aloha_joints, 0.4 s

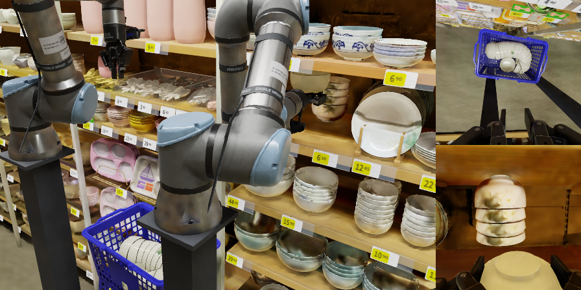R joints -70 -143 -118 82 75 179, 689 -270 140, 100 8 1, -8 100 0, 88. L joints -65 -73 -122 -88 85 19, 328 288 189, -17 -17 -97, 13 -98 15, 29. Camera -569 -807 485, 75 55 -38, 59 -80 0
[-1.135, -1.269, -2.137, -1.535, 1.492, 0.326, 0.33, -1.219, -2.496, -2.058, 1.430, 1.301, 3.132, 1.00]

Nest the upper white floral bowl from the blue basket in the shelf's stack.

[-1.135, -1.269, -2.137, -1.535, 1.492, 0.326, 0.33, -1.247, -2.487, -1.997, 1.360, 1.232, 3.131, 1.00]
